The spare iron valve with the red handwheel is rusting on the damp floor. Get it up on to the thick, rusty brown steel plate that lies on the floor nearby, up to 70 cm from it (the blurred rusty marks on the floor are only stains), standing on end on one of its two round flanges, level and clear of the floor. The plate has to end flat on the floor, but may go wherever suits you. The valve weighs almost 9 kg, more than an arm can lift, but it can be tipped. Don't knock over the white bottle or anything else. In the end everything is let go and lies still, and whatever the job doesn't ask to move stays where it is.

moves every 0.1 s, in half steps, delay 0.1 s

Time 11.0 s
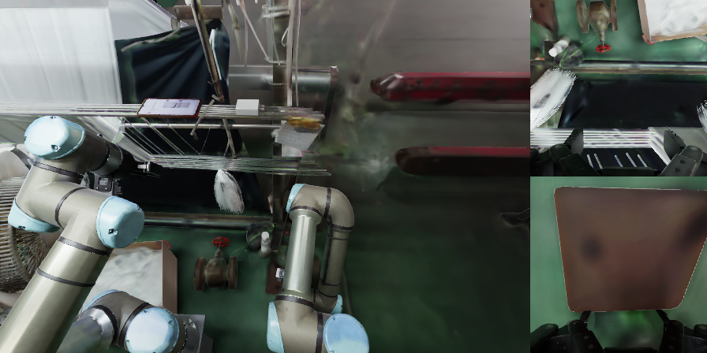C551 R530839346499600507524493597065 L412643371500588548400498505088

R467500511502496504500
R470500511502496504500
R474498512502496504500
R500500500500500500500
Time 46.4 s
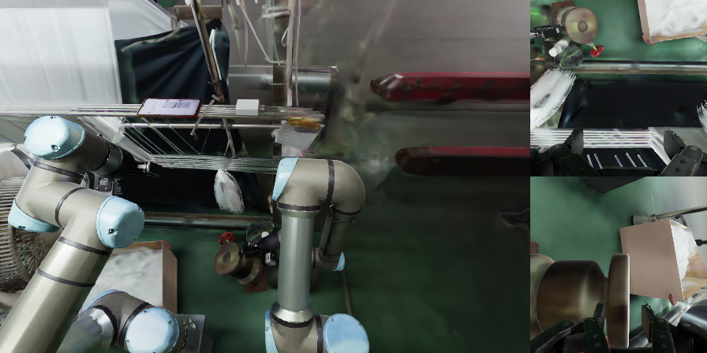C551 R470777362423563501437423503043 L412643371500588548400498505088

R489490482512530476500
R487490481515532476500
R486490483514532478500
R484492481515532479500
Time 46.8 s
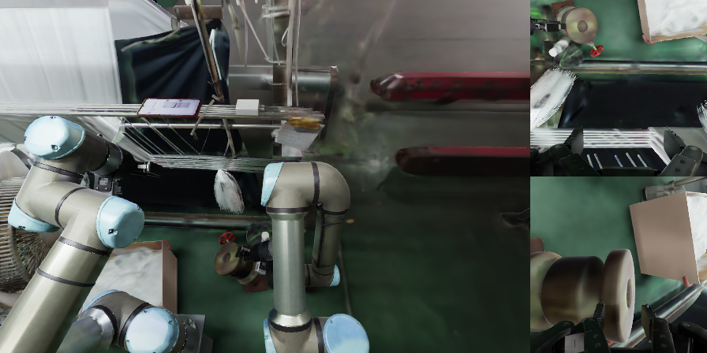C551 R468775359433572519428431509043 L412643371500588548400498505088

R482492484514532480500
R480494483516532482500
R479494485517532483500
R479496485520534486500
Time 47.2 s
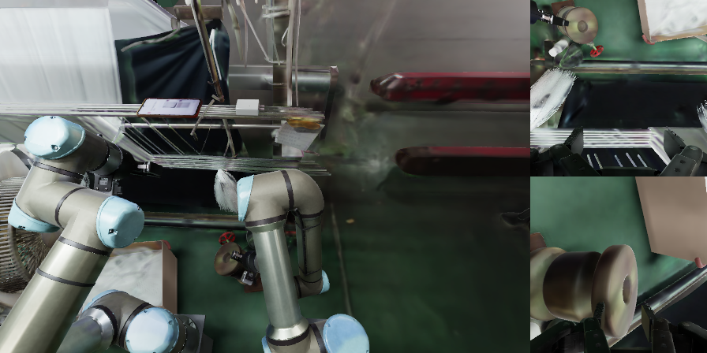C551 R465773357449577539423439518043 L412643371500588548400498505088

R478498486523534488500
R478498486523534491500
R483502486525530495500
R489506485528528501500
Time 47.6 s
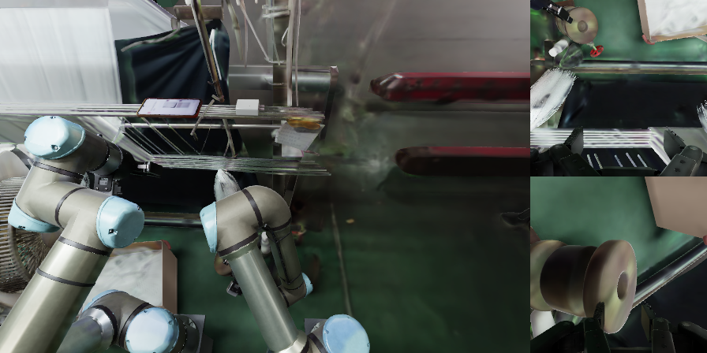C551 R461772354466571561423441526043 L412643371500588548400498505088

R499516486532524506500
R505520485532520512500
R512520489530514515500
R513518490525508514500
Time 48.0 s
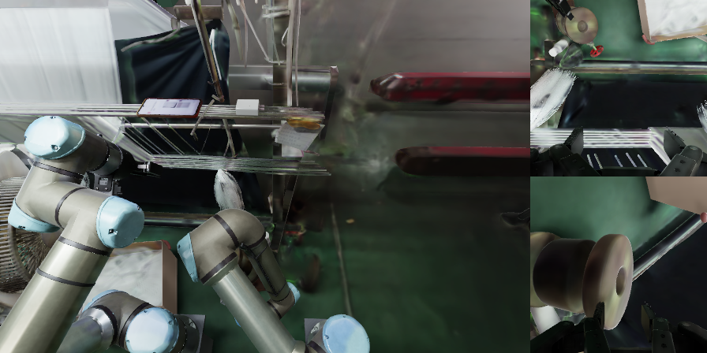C551 R461774352471558577430433524043 L412643371500588548400498505088

R514518493521506513500
R509514492515504507500
R508512494512502508500
R510510495510502506500
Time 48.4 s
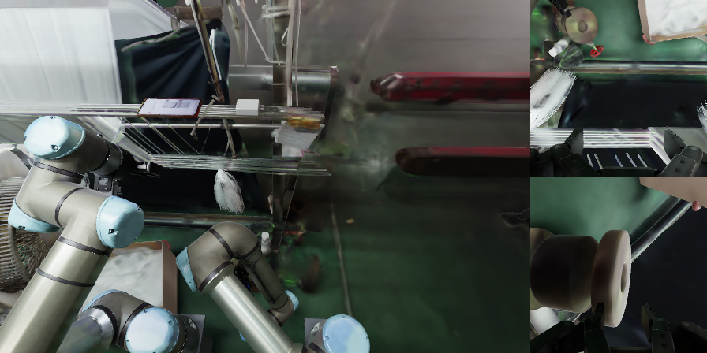C551 R463777350470545584436425517043 L412643371500588548400498505088

R511514496512502508500
R510512498512502508500
R508512497510500506500
R508510497508500507500
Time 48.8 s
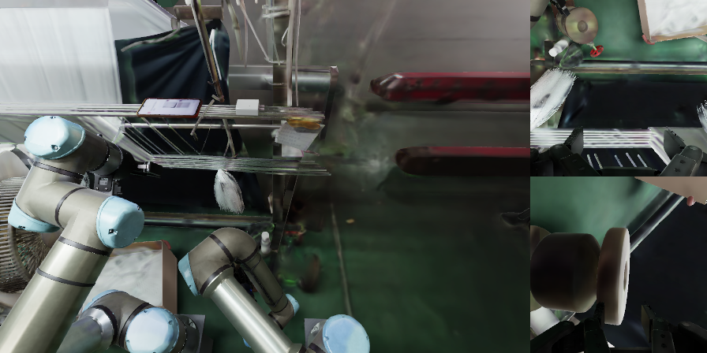C551 R464779350469537588439421512043 L412643371500588548400498505088

R505508497505500504500
R504506498506502505500
R504506498506502505500
R507508498506500505500
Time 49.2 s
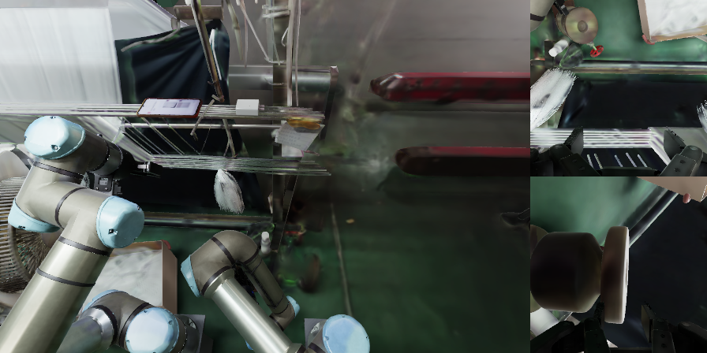C551 R465780349468533589442419509043 L412643371500588548400498505088

R505508497505500504500
R505508497
R504506498504500501500
R506506500506500502500
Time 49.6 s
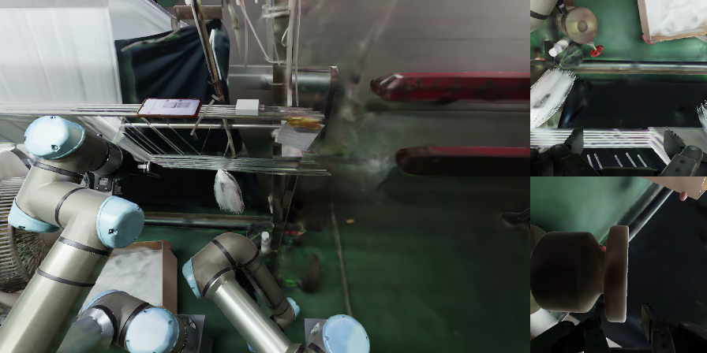C551 R466780349468529590444417507043 L412643371500588548400498505088

R504506498506500502500
R505506497505502504500
R505506497
R504506498503500503500
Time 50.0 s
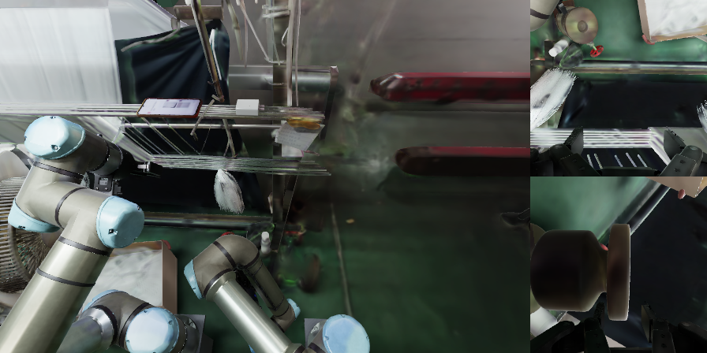C551 R467781349468525591446416504043 L412643371500588548400498505088

R504506498503500503500
R504506498505500504500
R504506498
R504504498503500503500
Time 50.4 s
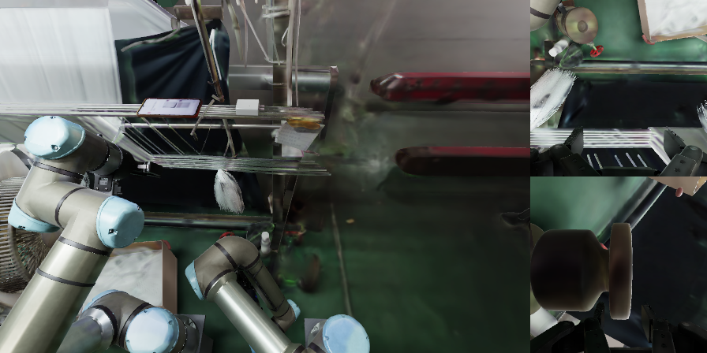C551 R468782349467523592447415502043 L412643371500588548400498505088

R503504500
hold
hold
hold
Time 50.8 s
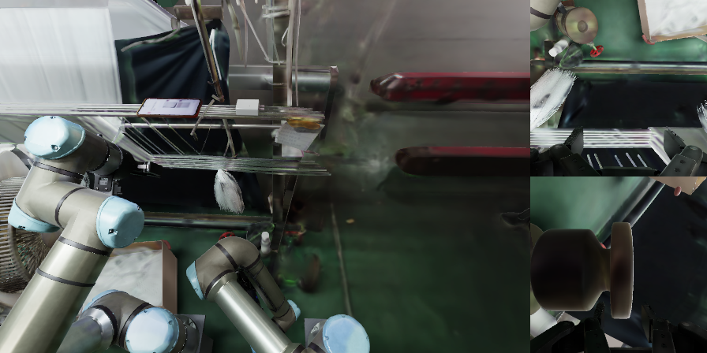C551 R468782349467521592448415501043 L412643371500588548400498505088

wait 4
R496504505
R492506509
R490508512
R490506512
R488504511502498501500
R489502509
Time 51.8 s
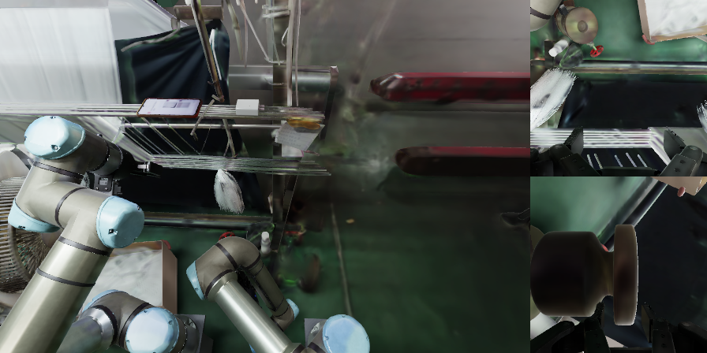C551 R466784350467522592448415501043 L412643371500588548400498505088

R491502511
R495504506
R495502506
R495500506
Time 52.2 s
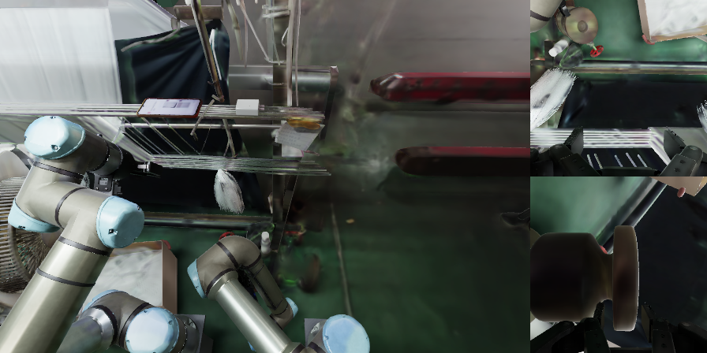C551 R465785352466521592448414501043 L412643371500588548400498505088

R495500506
R493500508
R495500506
R495500506
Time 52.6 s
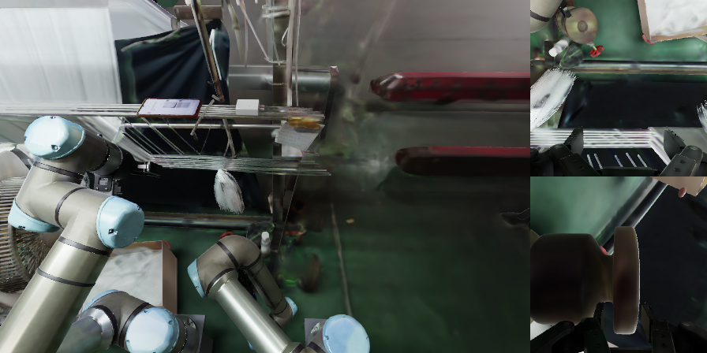C551 R464785353466521592448414501043 L412643371500588548400498505088

R495500506
R495500506
R495498506
R496498505
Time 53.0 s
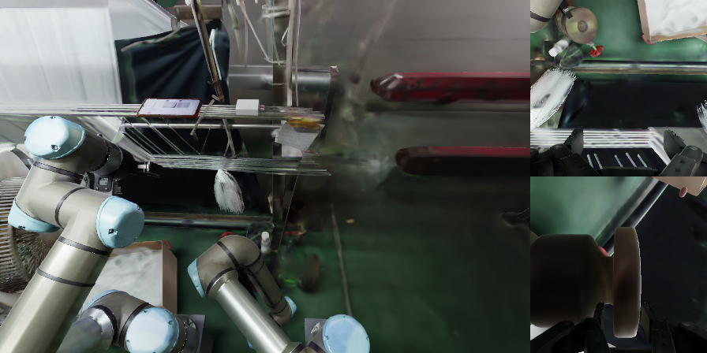C551 R464786354466521592448414501043 L412643371500588548400498505088

R495498506
R495500506
R495500506
R496500505
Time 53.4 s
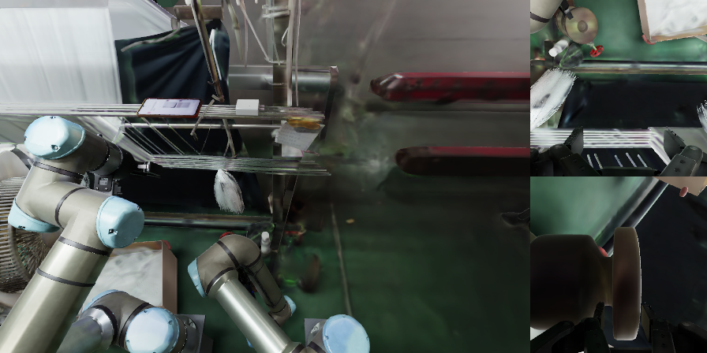C551 R463786354466521592448414501043 L412643371500588548400498505088

R496498505
R496498505
R497498503
hold
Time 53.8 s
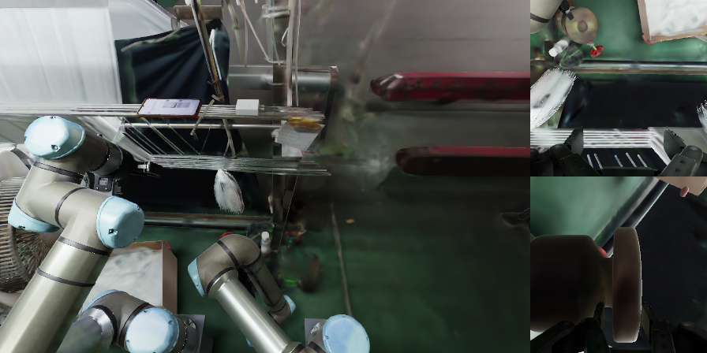C551 R463786355466521592448414501043 L412643371500588548400498505088

R499498502500498500489
R499498502500498500489
R500498500500500500489
hold
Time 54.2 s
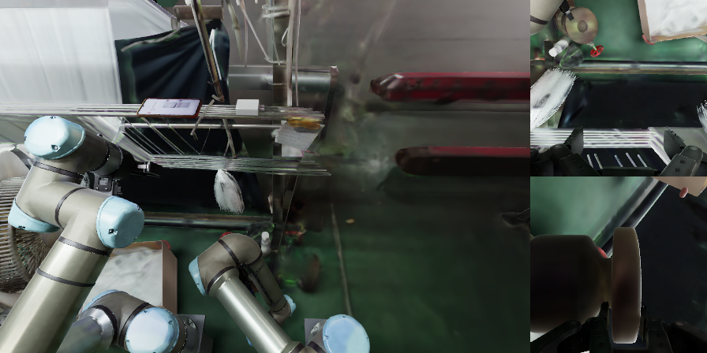C551 R463786355465521591448414500033 L412643371500588548400498505088

hold
hold
hold
hold
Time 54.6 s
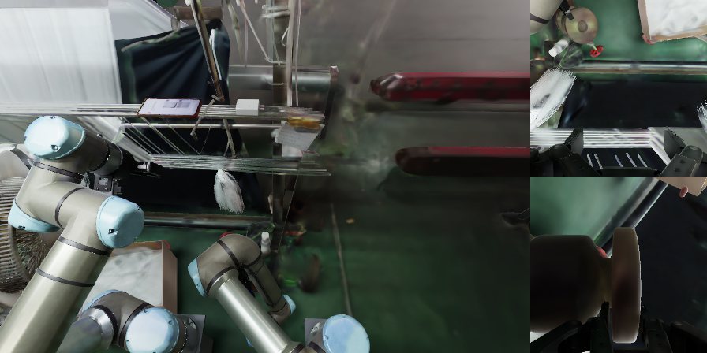C551 R463786355466521592448414501032 L412643371500588548400498505088

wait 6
R502500501
R503500500500502500500
R507500501500502503500
R510498501500502506500
R514498502501502508500
R517500499499502510500
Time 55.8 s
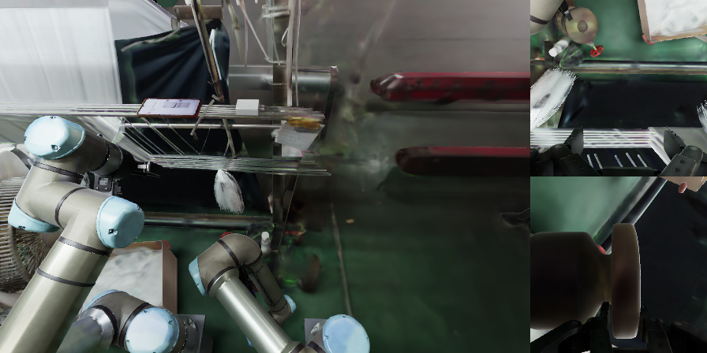C551 R464785355466520592451413501032 L412643371500588548400498505088

R523502498500502513500
R528502498500502516500
R533504499500502516500
R533504499500504516500
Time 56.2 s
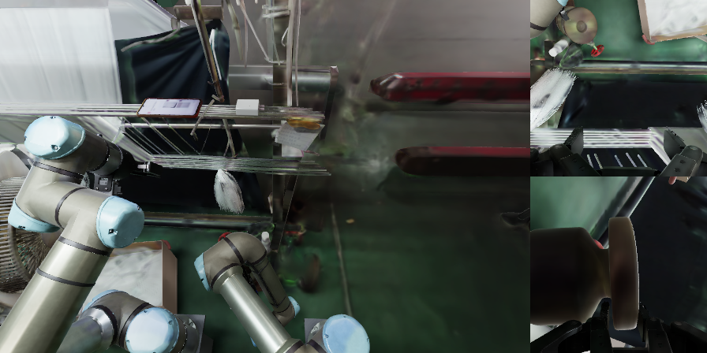C551 R467785355466516592458409500033 L412643371500588548400498505088

R533506499501504514500
R531506500501506514500
R530506499501504514500
R530506499500506513500
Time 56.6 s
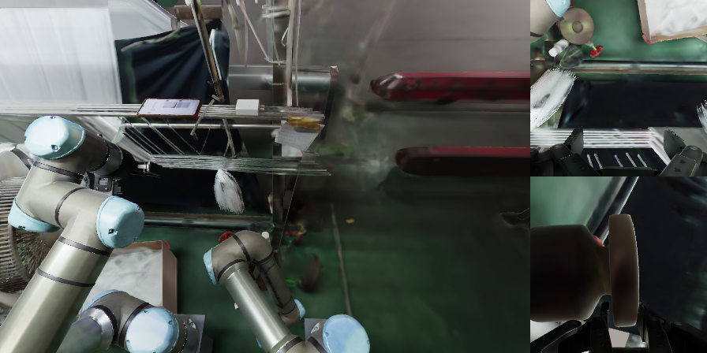C551 R473785355467512593467406500033 L412643371500588548400498505088

R530506499500506513500
R527506499501506511500
R526508501501506511500
R524508500501504511500
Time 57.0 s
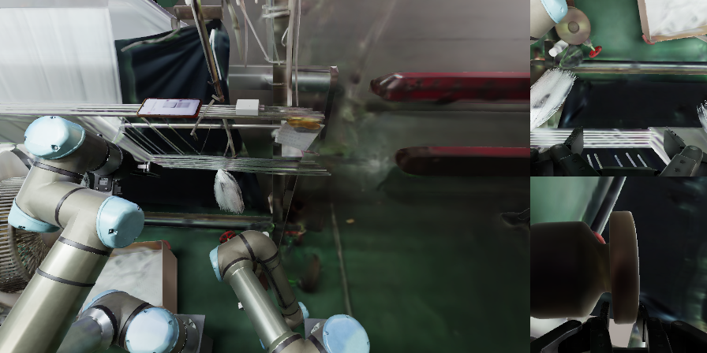C551 R478785355469509595475403501032 L412643371500588548400498505088

R516506500501502508500
R514506499501502508500
R511506499501504508500
R517508499501504511500
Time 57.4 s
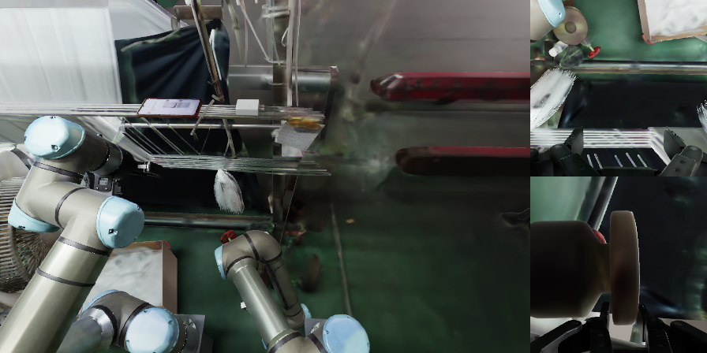C551 R481786355471506595482402501032 L412643371500588548400498505088

R516508500499504510500
R514508499499504510500
R511506499499504507500
R511506499500502506500
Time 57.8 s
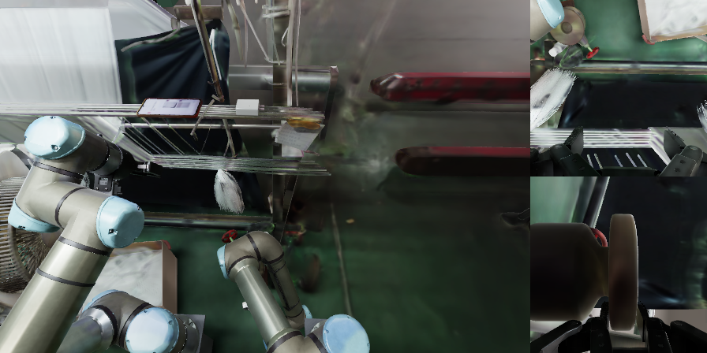C551 R484787355473505596487401501032 L412643371500588548400498505088

R508504499500500506500
R508504499502502507500
R508504499502502507500
R507502498500502506500
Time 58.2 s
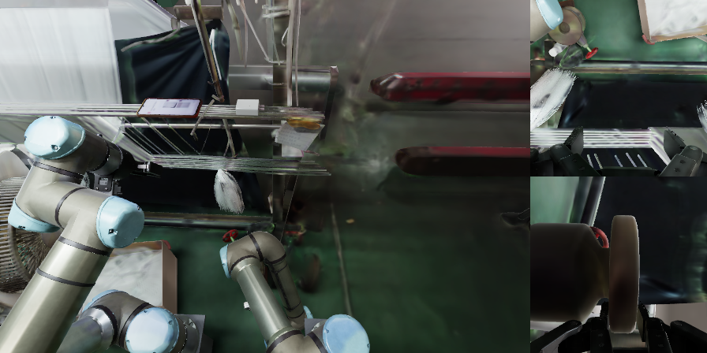C551 R486788355474503597491400501032 L412643371500588548400498505088

R507502498500500506500
hold
R504502498500500503500
R501502498500502503500
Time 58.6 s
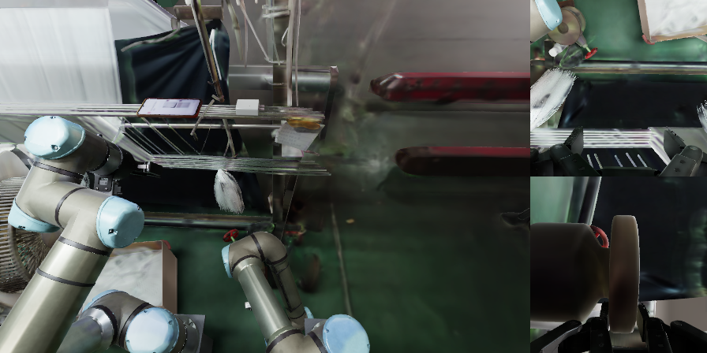C551 R487788355475503597493400501033 L412643371500588548400498505088

R503502500500502506500
R504502498
R506502500500500506500
R504502498
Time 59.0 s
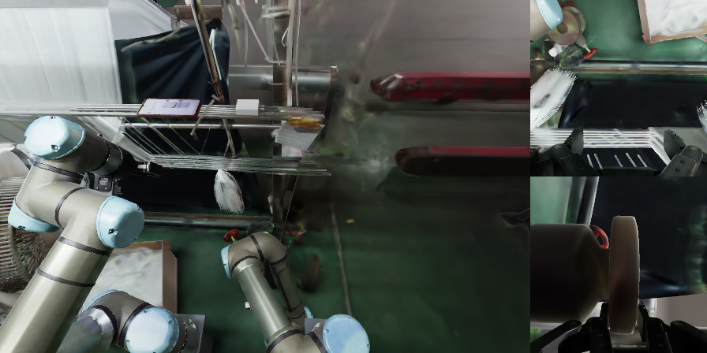C551 R487789355476502597496400501033 L412643371500588548400498505088

R503502500
R503502500500500503500
R503502500502500504500
R504502498500502506500
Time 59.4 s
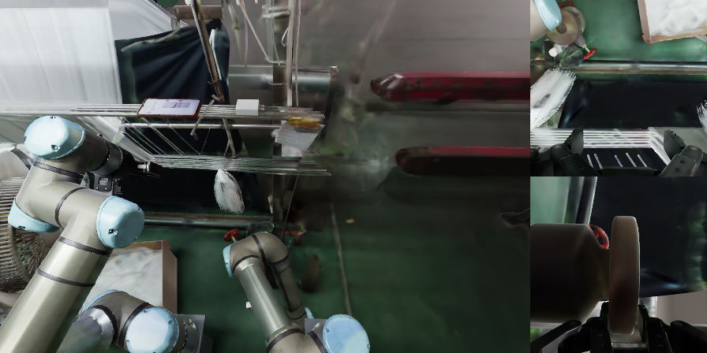C551 R488789355476502597498400501032 L412643371500588548400498505088

R504502498
hold
hold
hold
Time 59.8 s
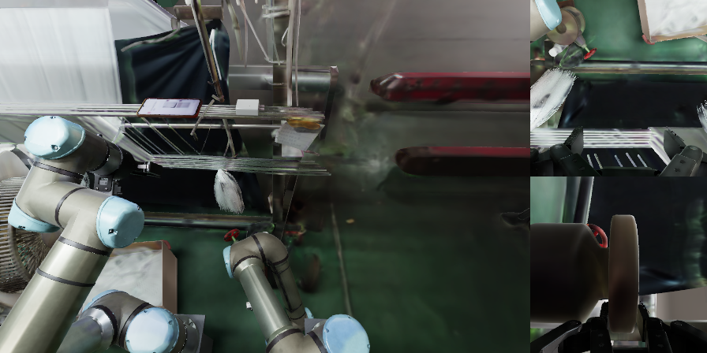C551 R489789355477501597500400501032 L412643371500588548400498505088

hold
R500502500500500500511
R500502500500500500511
R500500500500500500511
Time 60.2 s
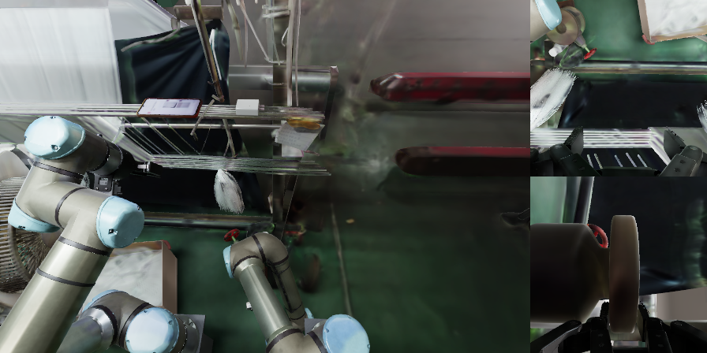C551 R489789355477501597500400501042 L412643371500588548400498505088

hold
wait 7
R512500505500504500500
R523500507500508500500
R533500510500512500500
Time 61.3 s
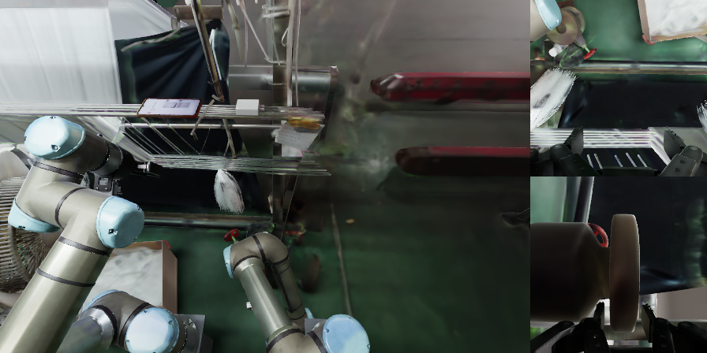C551 R490789356478501598500400501043 L412643371500588548400498505088

R525502505500510500500
R525502505500510500500
R527502505500510500500
R533502507500512500500
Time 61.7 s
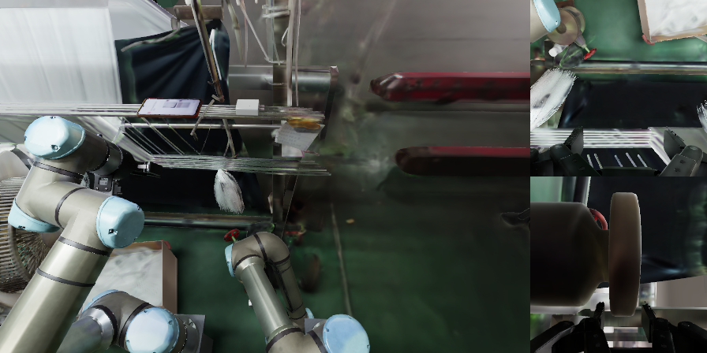C551 R495789357485501599500400501043 L412643371500588548400498505088

R525502505500510500500
R525502505500510500500
R526502506500510500500
R533500510500512500500
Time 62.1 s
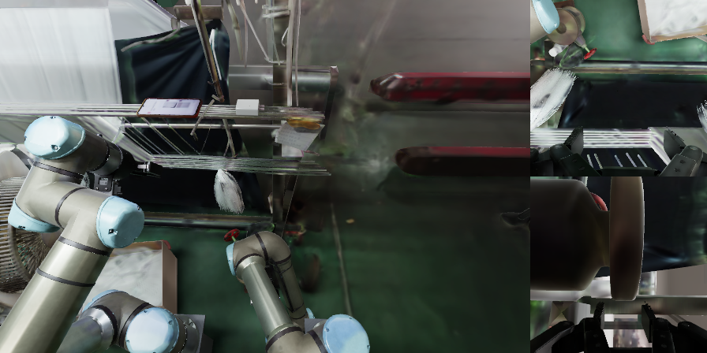C551 R499789358491501600500400501043 L412643371500588548400498505088

R523500507500508500500
R512488505
R503476503
R500478503
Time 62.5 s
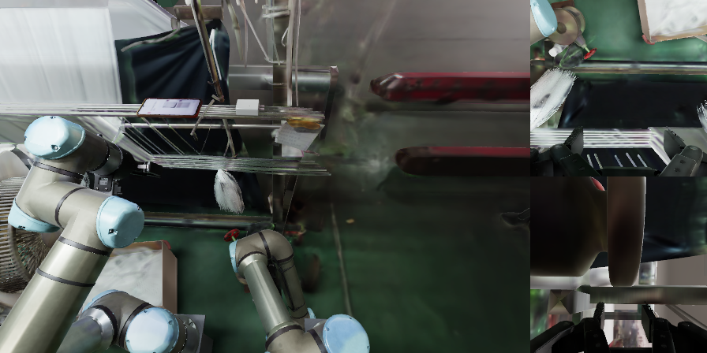C551 R503788359495501600500400501043 L412643371500588548400498505088

R500480503
R500476503
R499466504
R499466504
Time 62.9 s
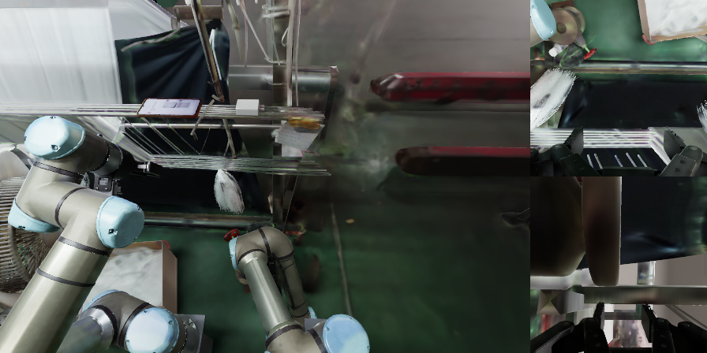C551 R503784360495501600500400501043 L412643371500588548400498505088

R499468504
R499468504
R499474504
R499474504
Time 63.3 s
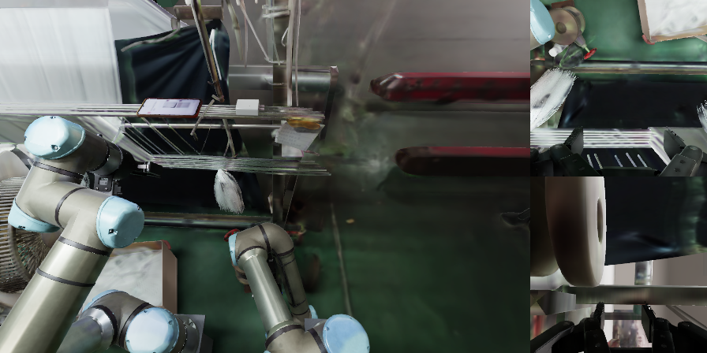C551 R503778361495501600500400501043 L412643371500588548400498505088

R500472503
R500466506
R500466506
R500468506
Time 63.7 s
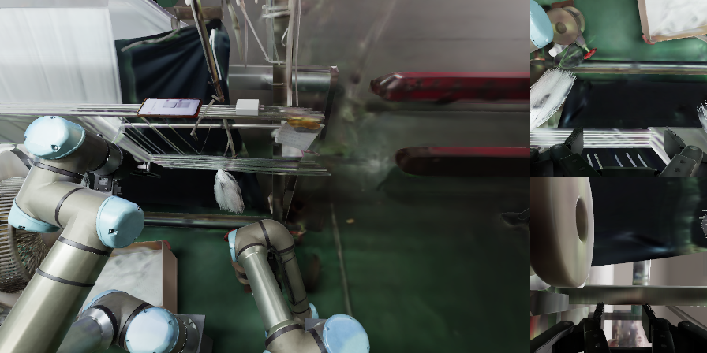C551 R503773361495501600500400501043 L412643371500588548400498505088

R499468504
R499470504
R499480504
R499492502
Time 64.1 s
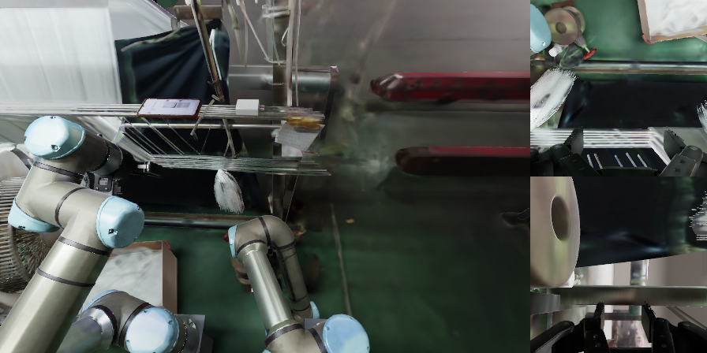C551 R503767362495501600500400501043 L412643371500588548400498505088

hold
hold
hold
hold
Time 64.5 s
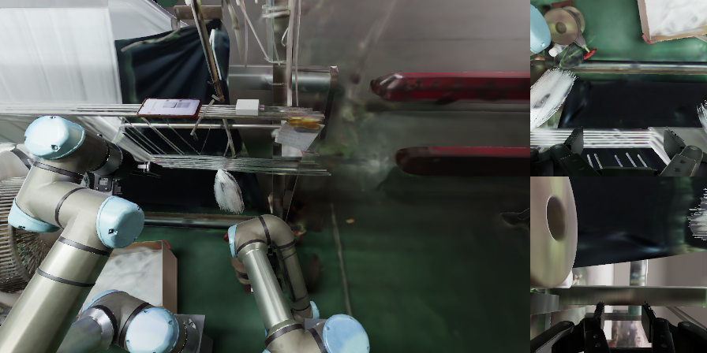C551 R503767362495501600500400501043 L412643371500588548400498505088

hold
hold
hold
hold
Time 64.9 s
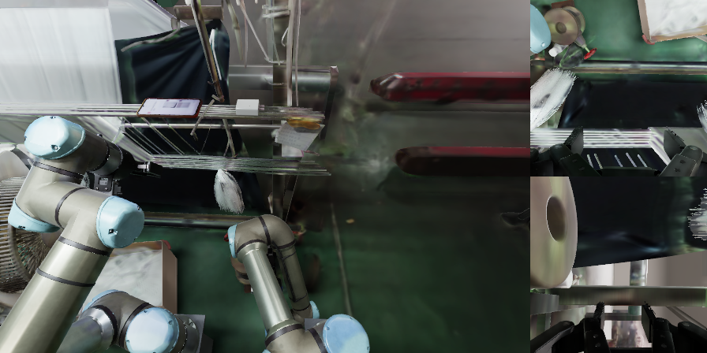C551 R503767362495501600500400501043 L412643371500588548400498505088

hold
hold
hold
hold
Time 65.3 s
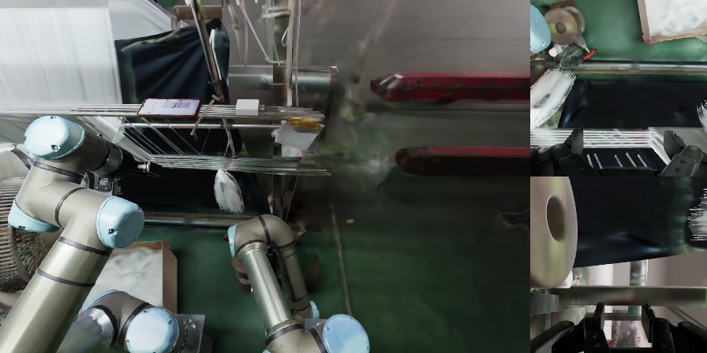C551 R503767362495501600500400501043 L412643371500588548400498505088

done
